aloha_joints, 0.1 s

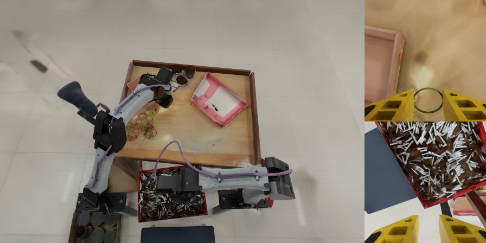R joints 87 86 65 -64 0 18, 14 -37 110, 0 9 -100, 93 -36 -3, 19. L joints -32 132 120 -58 -2 9, 457 35 94, 32 -15 -94, -63 -77 -9, 26. Camera -107 -20 970, 46 -3 -89, -2 -100 2
[-0.552, 2.311, 2.103, -1.005, -0.039, 0.156, 0.28, 1.517, 1.507, 1.138, -1.114, -0.001, 0.318, 0.20]

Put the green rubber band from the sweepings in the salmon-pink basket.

[-0.418, 2.326, 2.163, -0.897, -0.039, 0.359, 0.16, 1.517, 1.507, 1.138, -1.114, -0.001, 0.318, 0.19]
